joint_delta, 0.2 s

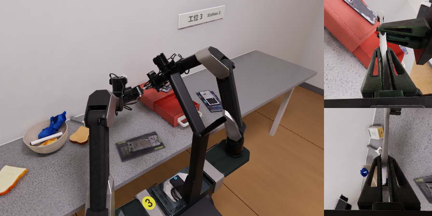R joints 24 105 -78 7 2 93, 438 -130 210, 67 35 -65, -62 -21 -76, 8. L joints -38 124 -84 -26 -25 -29, 416 -84 212, 39 -88 -27, -61 -47 64, 10. Camera -393 373 800, 65 -47 -60, -59 -81 0

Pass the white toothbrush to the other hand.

R500500501500500501532 L499499502500501501490
